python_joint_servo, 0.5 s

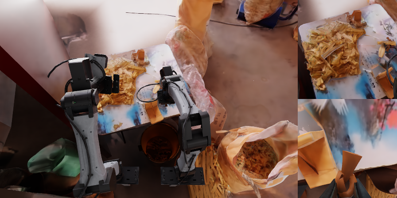R joints 12 102 82 -61 0 5, 354 -84 113, 15 3 -99, 12 -99 -1, 18. L joints 10 73 104 -71 12 10, 307 178 399, 77 -7 -63, -10 -100 -1, 98. Camera -101 0 974, 48 1 -88, 1 -100 0
right.servo_j([0.211, 1.778, 1.424, -1.061, 0.002, 0.090])
right.gripper.move(0.018)
left.servo_j([0.179, 1.271, 1.807, -1.235, 0.207, 0.179])
left.gripper.move(0.098)

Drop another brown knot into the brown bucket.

right.servo_j([0.302, 1.358, 0.965, -1.072, 0.002, 0.409])
right.gripper.move(0.014)
